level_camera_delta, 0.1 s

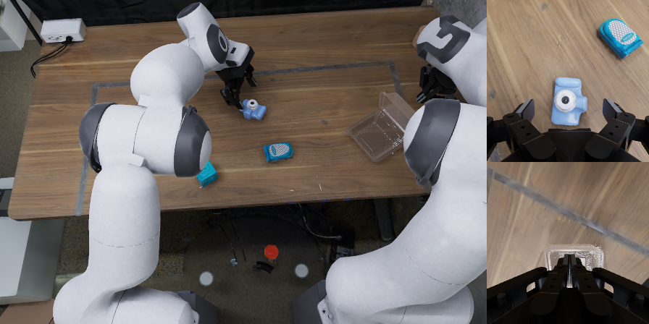R 488 910 596, -16 98 7, 49 14 -86, 1. L -6 999 666, 45 87 -20, -40 -1 -92, 85. Camera 1085, -2 91 40, 100 2 0

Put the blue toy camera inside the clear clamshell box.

R500500500500500500499 L485503507503502506501
